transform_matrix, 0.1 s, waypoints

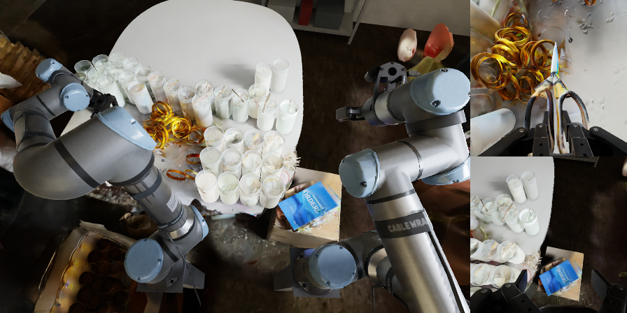R 370 -332 429, 49 1 -87, 0 -100 -1, 88. L 543 512 177, 11 -27 -96, -88 41 -22, 23. Camera -88 -9 1011, 49 3 -87, 3 -100 -2
right matrix: 0.870 -0.002 0.492 0.370 -0.009 -1.000 0.011 -0.332 0.492 -0.014 -0.870 0.429; gripper: 0.088
left matrix: -0.452 -0.885 0.113 0.543 -0.872 0.412 -0.265 0.512 0.188 -0.219 -0.957 0.177; gripper: 0.023

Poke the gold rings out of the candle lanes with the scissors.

left matrix: -0.167 -0.983 0.073 0.510 -0.887 0.117 -0.447 0.611 0.431 -0.139 -0.892 0.117; gripper: 0.000
